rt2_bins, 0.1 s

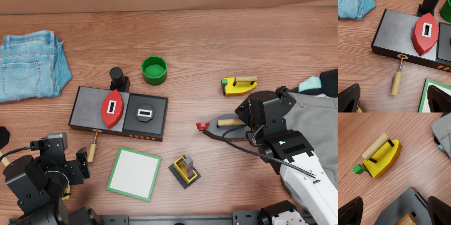R 305 -219 148, 66 -16 -74, -56 -76 -33, 67. L 185 279 177, 73 0 -68, 6 -100 7, 71. Camera 25 31 893, 34 -1 -94, -3 -100 0

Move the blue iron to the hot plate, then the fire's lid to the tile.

0 133 131 127 136 138 123 87 126 132 128 125 140 134 74
